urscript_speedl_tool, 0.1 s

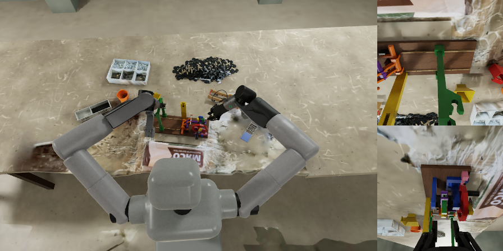R 103 995 601, -57 82 8, -12 1 -99, 25. L -162 947 634, 6 86 51, -99 0 13, 12. Camera 1145, -1 88 48, 100 1 0

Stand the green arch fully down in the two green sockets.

speedl(in_tool([0.000, 0.000, 0.000, 0.00, 0.00, 0.00]), a=5) # right
rq_move(163) # right
speedl(in_tool([0.013, 0.001, 0.023, 0.00, 0.00, 0.00]), a=5) # left
rq_move(255) # left
